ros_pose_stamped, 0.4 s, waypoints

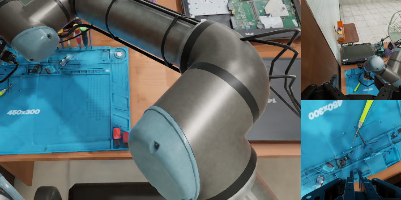R 516 295 24, 19 0 -98, 40 91 7, 13. L 378 413 459, 55 -4 -83, -12 -99 -3, 88. Camera -11 22 835, 42 -5 -90, -3 -100 4
right_pose: {position: {x: 0.5156, y: 0.2955, z: 0.0237}, orientation: {x: 0.206, y: 0.974, z: 0.019, w: 0.094}}
right_gripper: {position: 0.0134}
left_pose: {position: {x: 0.3785, y: 0.4132, z: 0.4585}, orientation: {x: 0.955, y: -0.062, z: 0.291, w: 0.004}}
left_gripper: {position: 0.0876}

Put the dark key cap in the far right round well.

right_pose: {position: {x: 0.4731, y: 0.2695, z: 0.0473}, orientation: {x: 0.206, y: 0.974, z: 0.019, w: 0.094}}
right_gripper: {position: 0.0131}
